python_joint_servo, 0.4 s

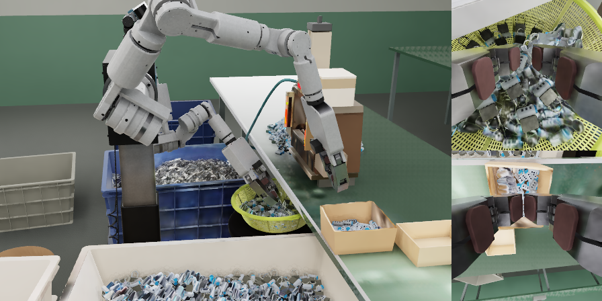R joints 57 64 -63 -83 -39 -56 21, 595 -517 177, 34 8 -94, -1 100 8, 17. L joints -99 -104 165 -107 21 89 -41, 518 -80 -73, 55 -39 -74, -53 -85 5, 30. Camera 84 -1769 769, 13 93 -34, 99 -14 0
right.servo_j([0.991, 1.123, -1.098, -1.449, -0.688, -0.983, 0.365])
right.gripper.move(0.017)
left.servo_j([-1.730, -1.815, 2.879, -1.869, 0.373, 1.555, -0.718])
left.gripper.move(0.030)

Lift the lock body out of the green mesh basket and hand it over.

left.servo_j([-1.681, -1.816, 2.869, -1.865, 0.429, 1.505, -0.669])
left.gripper.move(0.037)
